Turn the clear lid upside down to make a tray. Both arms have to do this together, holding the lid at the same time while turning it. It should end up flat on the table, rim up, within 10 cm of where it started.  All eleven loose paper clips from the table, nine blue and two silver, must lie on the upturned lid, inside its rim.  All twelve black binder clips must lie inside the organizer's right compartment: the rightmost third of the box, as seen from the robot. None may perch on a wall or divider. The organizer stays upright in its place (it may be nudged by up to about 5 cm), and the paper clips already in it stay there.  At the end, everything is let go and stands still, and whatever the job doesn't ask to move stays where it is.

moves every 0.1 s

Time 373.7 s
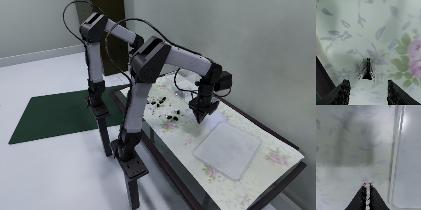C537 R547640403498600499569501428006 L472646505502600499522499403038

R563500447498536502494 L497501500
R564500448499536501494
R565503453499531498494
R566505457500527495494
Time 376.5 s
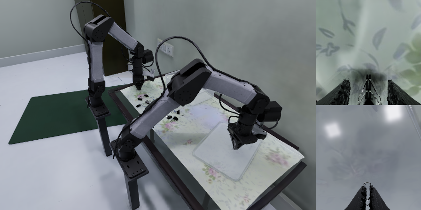C537 R579653380499600500525500403006 L471656505501600500508500400038

L499507499
L498507498
L498507498
L498506498
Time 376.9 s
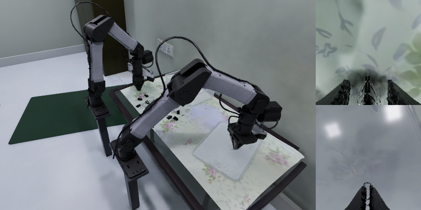C537 R579653380499600500525500403006 L471657504500600499507499400038

L499504500
hold
hold
L500501500500500500462
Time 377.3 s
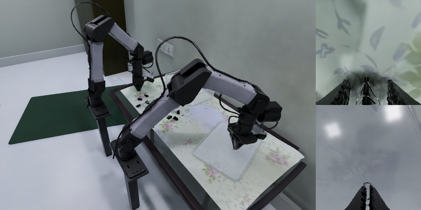C537 R579653380499600500525500403006 L471657504500600500506500400028

L500500500500500500462
L500500499499500501483
L499500499499500501483
L499500499499500501483
hold
R494491500500497503539 L490491491496499505490
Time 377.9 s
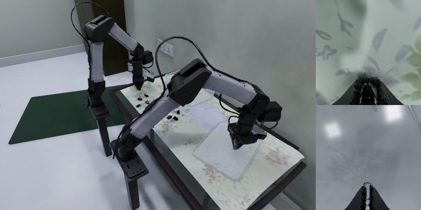C537 R579653380499600500525500403012 L471657505500600500506500400018

R489481501501494505539 L481481484493499509490
R493465509503482500527 L494460493497500504490
R501449519505470492500 L511441507505500497490
R479449538508454491500 L543437504512510489490
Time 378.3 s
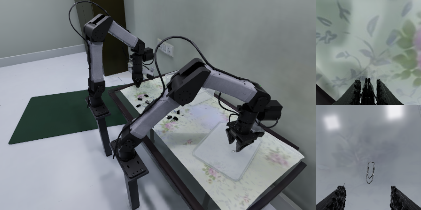C537 R577651380495600500534501406044 L470652504496600496506496400018

R455450554511441491500 L564441492515519486490
R435459570513431492500 L577454475514527488490
R435471577515427491500 L580462472514529488490
R440485575516427491500 L581467475515529489490
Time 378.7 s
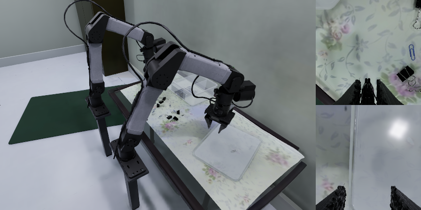C537 R556641397496600506585506448044 L496636496513599510476513404018

R441494573516428491500 L582471477515529489490
R441500571516430492500 L586470478515530487490
R440502570517432492500 L589467479515530484490
R444504565517438494500 L592466480515527483490
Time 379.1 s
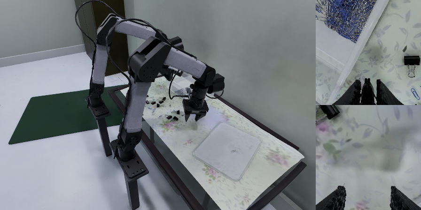C537 R537645414491599510599508507044 L517631487523596515451525416018

R447504559516444495500 L594465480514525482490
R456503550514454497500 L594469486512520481490
R461502543513462498500 L592471492510515481490
R471498534512472499500 L584477502507508481490
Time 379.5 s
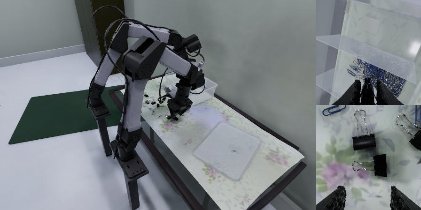C537 R520650429486598511582505557044 L548626481542589517438542434018

R476497527510479500500 L579481508506504482490
R484494519508487500500 L559499508504501487490
R489493515507491501500 L545513506502500492490
R492492512507494501500 L524528503501500499490
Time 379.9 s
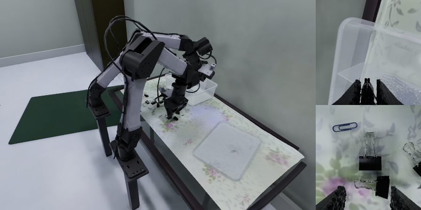C537 R517651432485598512576503565044 L564632483547586519439547436018

R493492511507495501500 L516533502500500502490
R492492511506496502500 L510532501500500503490
R492492510506496502500 L509528501500500502490
R493492509505497501500 L508519501500500500490
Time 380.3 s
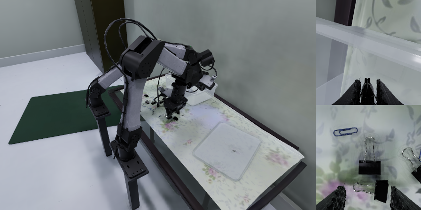C537 R516651433484598514574503567044 L565647483539590517435541436018

R495493506504498501500 L509511501501500499490
R498494504503499500500 L510500501501500497490
R499497502 L511494501501499496490
L511489501501499495490
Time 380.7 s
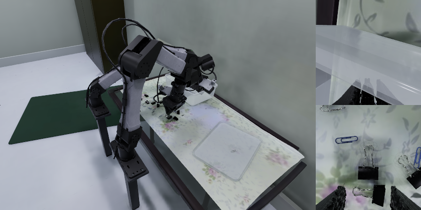C537 R515649435483597517573501568044 L564651483537591517434539436018

L511488501501499495490
L509489501501499495490
L509490501501499496490
L507491500501500496490
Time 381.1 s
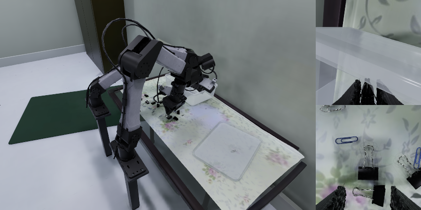C537 R515649435483597517573501568044 L566650484539591518434541436018

L507492500500500496490
L503496499
L503496499
L503497499
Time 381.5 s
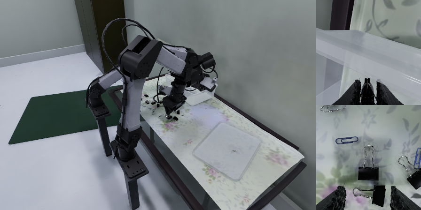C537 R515649435483597517573501568044 L567649484540590518435542436018

L501497499
L500498499
hold
L499498499
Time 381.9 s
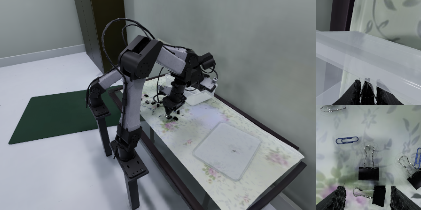C537 R515649435483597517573501568044 L567649484540590518435542436018

L500496499
L500495499
L500495500
L500495500
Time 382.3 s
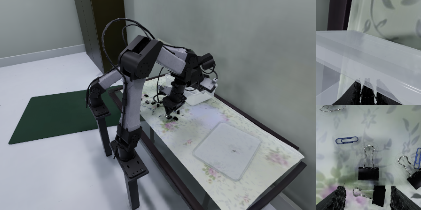C537 R515649435483597517573501568044 L567650484540590518435542436018

L501494500
L501493500
L501493500
L501494500
L501494500
L501496500
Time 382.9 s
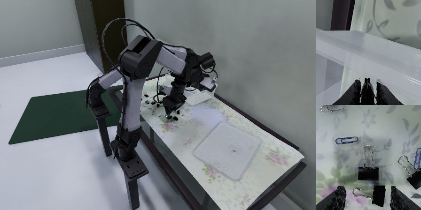C537 R515649435483597517573501568044 L567649484541589518435542436018

hold
hold
hold
R502508504501500499500
R504516509502501497500
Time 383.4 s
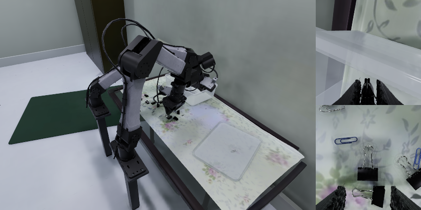C537 R515650435484597518573500569044 L567649484541589518436542436018

R501522508502500498500
R498525506500500500500
R497524502
R497523500497501503500
